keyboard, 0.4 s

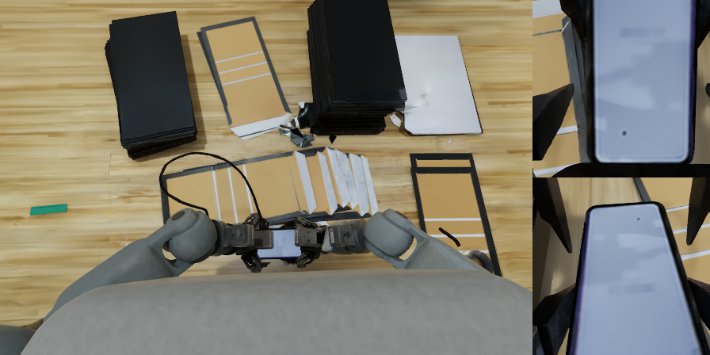R 69 812 63, -69 72 -1, -2 0 100, 84. L 35 811 63, 54 84 2, 3 1 -100, 101. Camera 946, 3 95 30, 100 -3 0

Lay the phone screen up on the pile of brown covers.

R> d29 w1 x42 L> a18 r21 s1 q1
